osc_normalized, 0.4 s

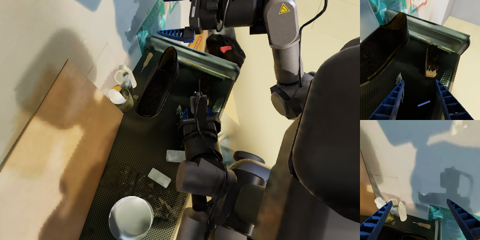R 442 -309 268, 92 27 -27, 28 -96 1, 101. L 278 -163 82, 36 -73 -58, -87 -49 7, 58. Camera 225 88 777, 12 -28 -95, -92 -40 0

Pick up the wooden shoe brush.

[0.000, 0.000, 0.000, 0.000, 0.000, 0.000, -1.00, -0.050, -0.259, -0.041, 0.102, -0.056, -0.151, -0.13]
